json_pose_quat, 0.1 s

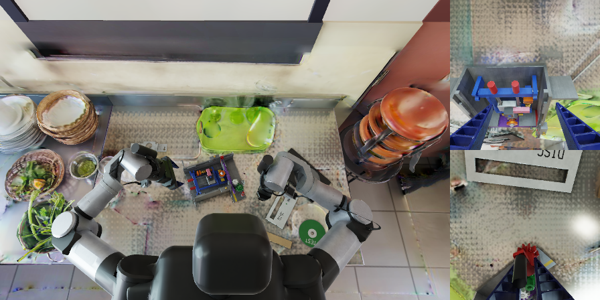R 332 -174 107, 0 1 -100, -92 39 0, 17. L 404 178 100, 13 -38 -92, 94 34 0, 77. Camera 44 -2 1171, 41 -2 -91, 0 -100 2
{"right": {"position": [0.332, -0.174, 0.107], "rotation": [0.004, -0.554, 0.832, 0.002], "gripper": 0.017}, "left": {"position": [0.404, 0.178, 0.100], "rotation": [0.166, 0.562, 0.801, -0.118], "gripper": 0.077}}

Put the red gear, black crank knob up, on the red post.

{"right": {"position": [0.340, -0.122, 0.112], "rotation": [0.004, -0.656, 0.754, 0.002], "gripper": 0.000}, "left": {"rotation": [0.166, 0.562, 0.802, -0.119], "gripper": 0.079}}
